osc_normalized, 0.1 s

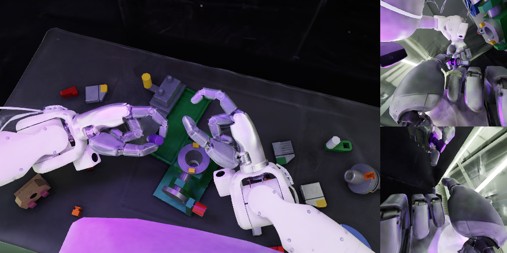R 433 61 280, 12 97 20, -99 13 -3, 28, tips -45 -75 199, -41 -109 199, -21 -75 99, -2 -79 92, 15 -87 82. L 378 110 239, -26 -96 -14, 97 -26 0, 15, tips -42 86 194, -42 110 196, -20 75 102, 0 77 96, 19 83 84. Camera 187 3 796, 38 9 -92, 24 -97 0

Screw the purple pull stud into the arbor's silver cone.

[0.000, 0.000, 0.000, 0.000, 0.000, 0.000, 0.35, 0.000, 0.000, 0.000, 0.000, 0.000, 0.000, 0.000, 0.000, 0.000, 0.000, 0.000, 0.000, 0.000, 0.000, 0.000, 0.013, -0.007, 0.019, -0.024, 0.009, -0.004, 1.00, 0.000, 0.000, 0.000, 0.000, 0.000, 0.000, 0.000, 0.000, 0.000, 0.000, 0.000, 0.000, 0.000, 0.000, 0.000]
